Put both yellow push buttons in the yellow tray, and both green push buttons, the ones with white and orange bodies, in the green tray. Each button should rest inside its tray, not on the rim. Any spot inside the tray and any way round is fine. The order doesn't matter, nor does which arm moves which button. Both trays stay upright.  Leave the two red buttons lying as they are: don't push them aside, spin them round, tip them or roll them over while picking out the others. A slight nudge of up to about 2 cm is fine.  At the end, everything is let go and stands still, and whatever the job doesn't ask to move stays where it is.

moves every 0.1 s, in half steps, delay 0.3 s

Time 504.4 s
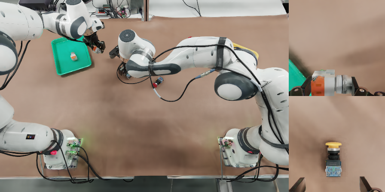C570 R470713372490599509565499576084e578614311 L417708408500600500595500470061e380582312

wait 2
R500510500501500504500 L490498501
R497520503504500505500 L479498505500498500490
R490546508508500512500 L451498517500494500490
R484572510512500517500 L427498527500490500490
R485586511515500518500 L412498534500488500490
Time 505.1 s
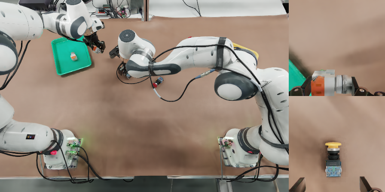C570 R470713372490599510566499575084e578615311 L417708408500600500595500470061e380582312

R491584511511500513500 L407498536498486501490
R496572512507500508500 L407500536498484501490
R494558513506500504500 L412500534498482501490
R494538513505500502500 L412500534498482501490
R494524513507500502500 L414500533498482501490
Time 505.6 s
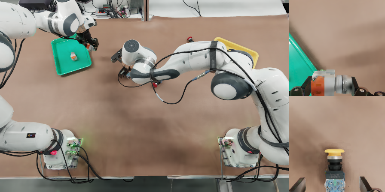C570 R467725373482597515566501575084e577619313 L404708413500600501597500476061e376583313

R493512511507500502500 L412502534496480501490
R495506510507500502500 L412502534496480499490
R494502508507500502460 L410508535496480499490
R494500508507500502460 L409512537497480499490
R496498508507500502460 L410514535498480501490
